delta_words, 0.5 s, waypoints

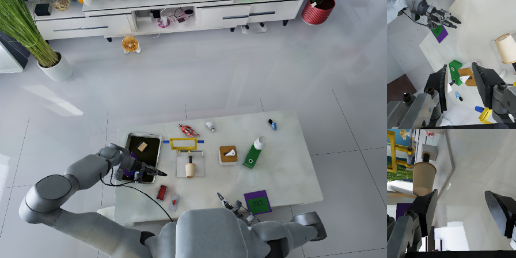R 157 1420 184, -54 34 77, 36 92 -16, 56. L -162 1115 253, 77 63 -10, -55 74 38, 27. Camera 1474, -1 91 42, 100 1 0

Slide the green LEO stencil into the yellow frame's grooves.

R right 68 down 3 near 66 tipaway 3 cw 16 tipleft 4 close 6 L tipaway 0 close 1
